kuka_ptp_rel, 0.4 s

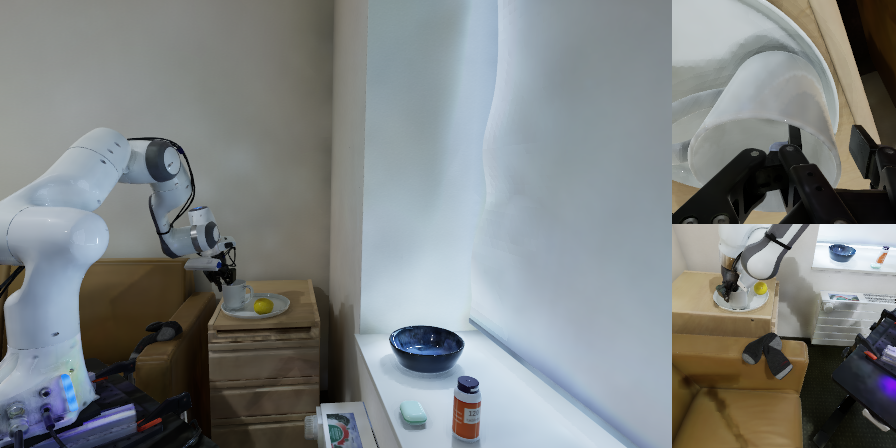R joints 30 49 -2 -92 -17 159 25, 672 363 33, 33 4 -94, -29 95 -6, 42. Camera -213 -853 482, 79 60 -13, 61 -79 1

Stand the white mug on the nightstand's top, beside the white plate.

PTP_REL {A1 -0.36, A2 0.01, A3 0.44, A4 0.23, A5 0.22, A6 -0.40, A7 -0.37}
GRIP(0.0)
